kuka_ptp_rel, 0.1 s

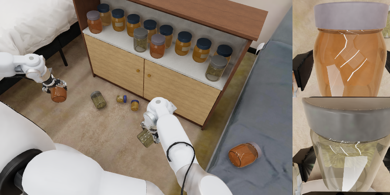R joints -3 27 -51 108 152 -26 65, 403 -229 282, 7 15 -99, -30 -94 -16, 80. L joints 35 -15 23 -114 -141 2 -66, 379 367 263, 23 9 -97, 71 -70 10, 86. Camera 6 -415 1171, 53 29 -80, 51 -86 3

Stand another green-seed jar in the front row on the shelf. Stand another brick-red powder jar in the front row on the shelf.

R: PTP_REL {A1 0.57, A2 -0.39, A3 0.59, A4 1.11, A5 -1.32, A6 0.14, A7 -0.64}
R: GRIP(65.5)
L: PTP_REL {A1 -0.17, A2 0.18, A3 -0.11, A4 -1.12, A5 1.49, A6 -0.32, A7 0.55}
L: GRIP(66.2)
